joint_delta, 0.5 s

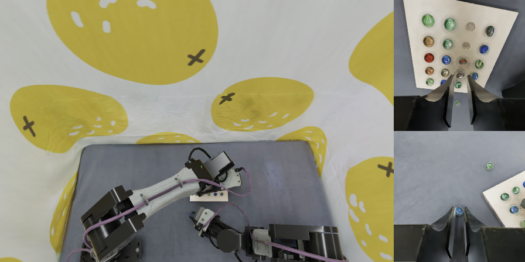R joints 84 106 15 69 24 9, 98 30 20, 49 80 -34, 85 -52 1, 13. L joints -58 113 76 -40 6 25, 199 -15 31, 3 -26 -97, -99 -12 0, 20. Camera 66 26 851, 41 -3 -91, -5 -100 1

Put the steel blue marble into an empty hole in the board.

R487338500355495512487 L536366419493460317511
